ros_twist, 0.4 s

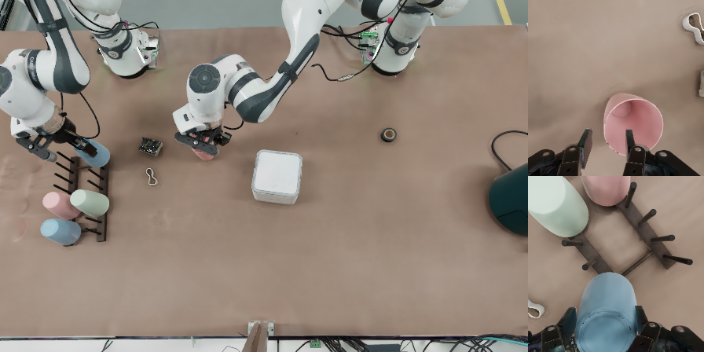R 441 -553 148, -1 1 -100, -49 -87 0, 63. L 414 -156 140, -7 -14 -99, -32 -93 16, 36. Camera 873 34 1054, -35 -1 -94, 0 100 -2

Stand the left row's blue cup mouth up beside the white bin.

right_twist: {linear: {x: 0.001, y: 0.000, z: 0.076}, angular: {x: 0.00, y: 0.00, z: 0.00}}
right_gripper: {position: 0.024}
left_twist: {linear: {x: 0.021, y: -0.007, z: 0.113}, angular: {x: -0.40, y: 0.11, z: 0.04}}
left_gripper: {position: 0.036}
